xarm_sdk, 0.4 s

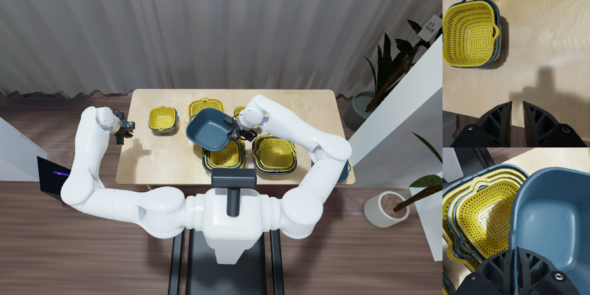R 408 -7 189, 1 37 -93, 50 80 32, 2. L 446 471 151, 29 -19 -94, -96 -7 -28, 12. Camera -193 31 1240, 46 0 -89, 1 -100 0
right.set_servo_cartesian([407.9, -6.8, 189.2, 160.8, -10.2, 151.4])
right.set_gripper_position(25)
left.set_servo_cartesian([446.0, 471.1, 150.6, -163.4, -11.6, -89.3])
left.set_gripper_position(126)

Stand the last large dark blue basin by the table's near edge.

right.set_servo_cartesian([400.2, 52.9, 190.5, 160.8, -9.6, 162.9])
right.set_gripper_position(0)
left.set_servo_cartesian([446.2, 471.0, 150.7, -163.4, -11.6, -89.3])
left.set_gripper_position(119)
